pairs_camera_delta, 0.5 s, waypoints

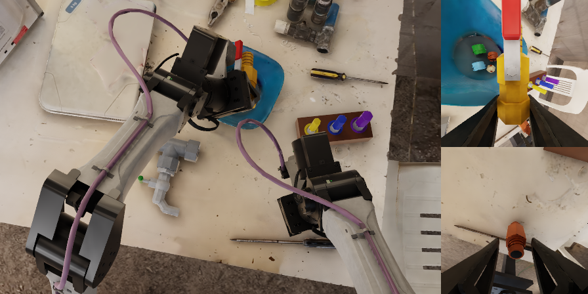R 157 120 915, 0 23 97, 95 -29 7, 50. L 45 -88 925, 58 1 81, 80 -20 -57, 40. Camera 990, 0 -24 -97

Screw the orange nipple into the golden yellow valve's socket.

R: position x=+3 y=+11 z=+19 rotation rx=-0.9 ry=+0.3 rz=+1.5 grip=+1 | L: position x=+0 y=+0 z=+0 grip=-40
